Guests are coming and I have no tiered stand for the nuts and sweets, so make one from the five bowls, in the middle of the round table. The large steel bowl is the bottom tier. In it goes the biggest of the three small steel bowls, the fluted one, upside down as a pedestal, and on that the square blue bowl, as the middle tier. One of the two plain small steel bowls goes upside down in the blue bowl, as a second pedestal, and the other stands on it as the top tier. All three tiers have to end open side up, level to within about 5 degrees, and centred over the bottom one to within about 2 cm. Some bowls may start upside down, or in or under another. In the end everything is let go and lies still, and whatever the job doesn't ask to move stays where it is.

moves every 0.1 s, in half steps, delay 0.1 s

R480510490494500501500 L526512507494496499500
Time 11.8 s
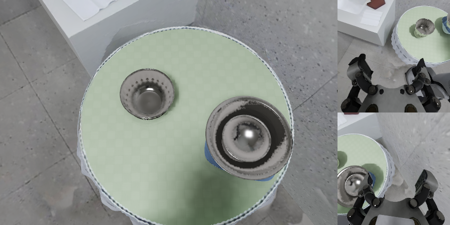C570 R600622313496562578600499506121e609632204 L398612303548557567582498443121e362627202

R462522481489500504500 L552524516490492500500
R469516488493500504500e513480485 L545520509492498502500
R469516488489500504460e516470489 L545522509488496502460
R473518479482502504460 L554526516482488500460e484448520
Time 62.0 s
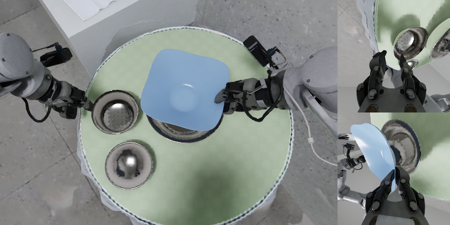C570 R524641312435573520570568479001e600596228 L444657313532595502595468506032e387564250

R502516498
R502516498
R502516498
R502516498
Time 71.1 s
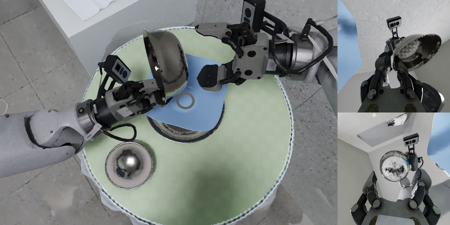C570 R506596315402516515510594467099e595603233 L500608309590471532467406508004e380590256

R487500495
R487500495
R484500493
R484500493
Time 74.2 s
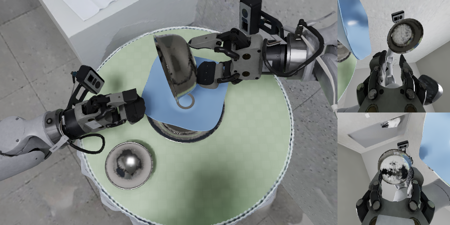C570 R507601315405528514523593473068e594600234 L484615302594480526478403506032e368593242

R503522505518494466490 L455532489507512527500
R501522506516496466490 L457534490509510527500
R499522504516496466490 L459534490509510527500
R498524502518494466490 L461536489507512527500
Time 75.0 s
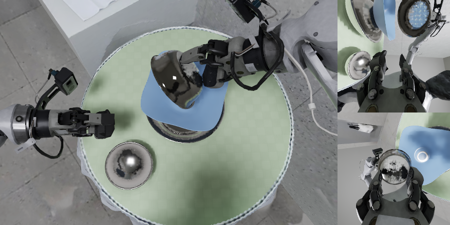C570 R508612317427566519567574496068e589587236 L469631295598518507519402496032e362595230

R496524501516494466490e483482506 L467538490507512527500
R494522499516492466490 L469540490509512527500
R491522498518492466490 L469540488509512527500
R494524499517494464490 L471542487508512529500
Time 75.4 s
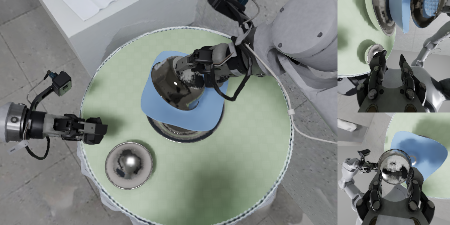C570 R508618318444579526583556507068e585582237 L463639292593537500537408487032e362595229

R496526499517494464490 L473542489508512529500
R496524499517494464490 L475544489507512527500
R496524499516494466490 L479544488507512527500
R495514497508496480490 L488528490504508518500
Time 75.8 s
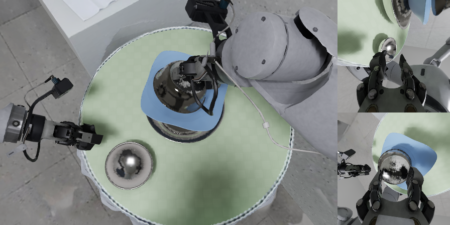C570 R508623318464587534593532515068e581577237 L457649290583556495553418479032e362594229

R498514498509496482490 L494524489503508514500
R500514502510498480490 L494530489503508516500
R496514499508496480490 L494530489503508516500
R498508498505496487490 L496520491502506510500
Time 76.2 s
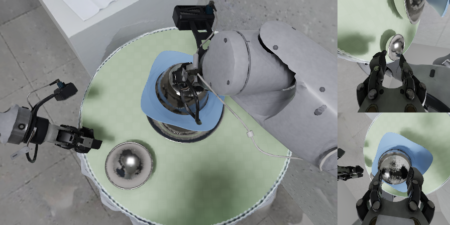C570 R508626318476589539596518519068e578574237 L455654288576565493561425473032e362593231

R500508500506498489490 L500516492502506508500
R500508500508500488490 L502516491502506510500
R498508498506498489490 L503516493500504510500
R500508498504498489490 L503514493502504508500
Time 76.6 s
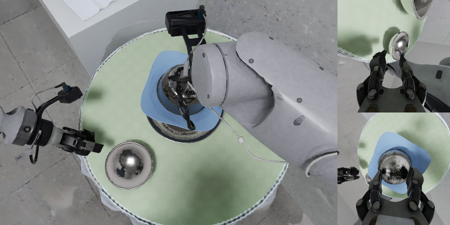C570 R507628318482589543597509521068e576572237 L455657287571570491565430470032e363592232

R500506500504498489490 L501514496501504506500
R500506500504498491490 L501514496501502506500
R500506500504498491490 L501514496502502508500
R500504500503500493490 L501510494
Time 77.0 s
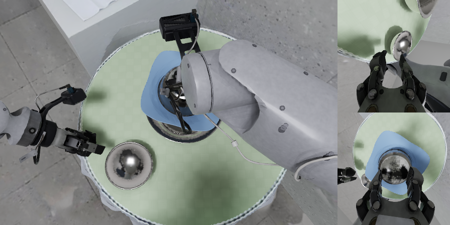C570 R507629318488588545597502522068e574571238 L456659287568573491567433467032e364591234

L501506496
L500504498
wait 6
R502506500
R502512500
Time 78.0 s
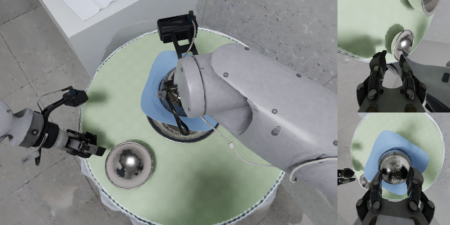C570 R507630318490588546597500522068e574571238 L456660286567574490568434467032e364591234

R502514498
R504516497
R504516499
R502512500
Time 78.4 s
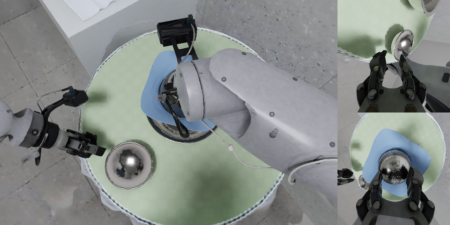C570 R507632318490588546597500523068e574572238 L456660286567574490568434467032e364591234

R502510500
R502510500
R502512500
R502510500
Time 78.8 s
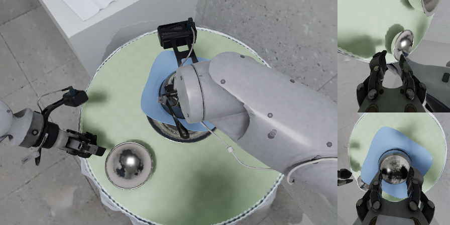C570 R507633318490588546597500523068e574572238 L456660286567574490568434467032e364591234

R500500500
hold
hold
hold
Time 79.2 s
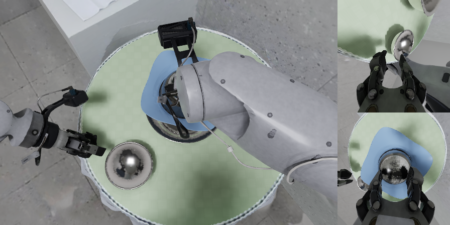C570 R508633319490588546597500522068e574573238 L456660286567574490568434467032e364591234

hold
R500502500502500500525 L513518495
R500500500502500500525 L527538491
R500486500500500500522 L531546484
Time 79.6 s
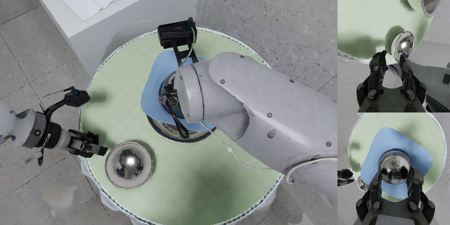C570 R507633319490588547597499522078e574572238 L458662286567574491568434467032e365590235

R500470500500500500506 L529542484
R500444502 L526532487
R496432501 L520526488
R496448503 L513516493
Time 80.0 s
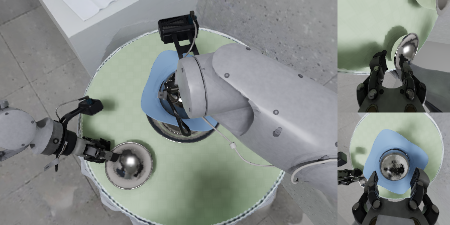C570 R508627318490589545597499522092e574570237 L463670284567574491568435467032e368589240

R496476503 L505508495498500498469
R498494500 L502500498498500498469
L498500500500500500480
hold
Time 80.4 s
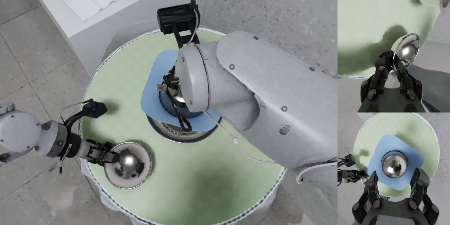C570 R508623318490588546597499522093e573568236 L465671283567573490567434467003e368589242

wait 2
L498484502
L498470502
L500472502
L502472502
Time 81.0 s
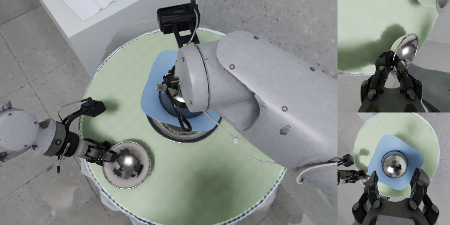C570 R508623318490588546597499522093e573568236 L464668283566574490568435467002e368589241

L502472500
L502472502
L502476502
L502480502
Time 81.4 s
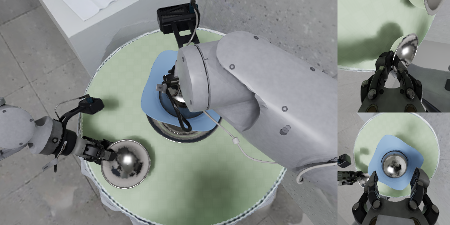C570 R508623318490588546597499522093e573567236 L464664283566574490568435467002e367589239

L502482502
Re497490495 L502482502
Re497488495 L502482500
R504502501 L502482500
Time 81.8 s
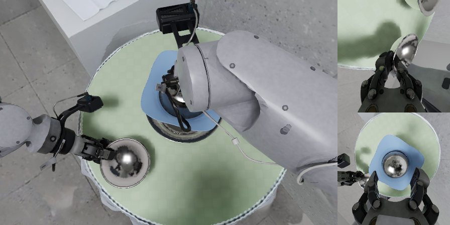C570 R507622318489588546597500522093e572567236 L464662283566574490568435467002e367588239

L502488502
L502492502
L500496502
L500496502
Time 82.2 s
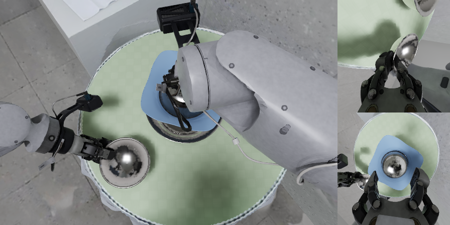C570 R508622318490588547597499522093e572566236 L464661283566574490568435467002e367588238

L500496500
L500496500
L500496502
hold
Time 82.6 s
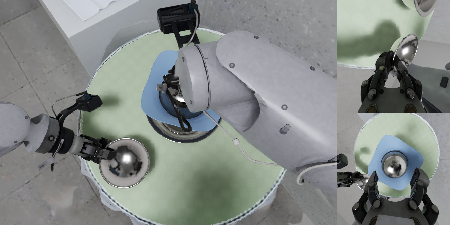C570 R508623318490588547597499522093e572566235 L464660283567574490568434467002e366588238

hold
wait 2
R519492494 L505470503
R536484489 L507440507500498500499
R533484493 L508450509
